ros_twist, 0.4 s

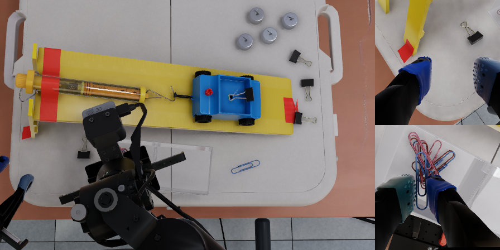R 234 68 57, 25 12 -96, 35 -94 -2, 9. L 222 217 94, 61 -41 -68, -56 -83 0, 37. Camera 204 -35 638, 16 3 -99, 1 -100 -2

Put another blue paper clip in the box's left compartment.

right_twist: {linear: {x: 0.003, y: 0.001, z: -0.026}, angular: {x: -0.01, y: -0.01, z: 0.00}}
right_gripper: {position: 0.006}
left_twist: {linear: {x: 0.000, y: 0.000, z: 0.000}, angular: {x: 0.00, y: 0.00, z: 0.00}}
left_gripper: {position: 0.037}
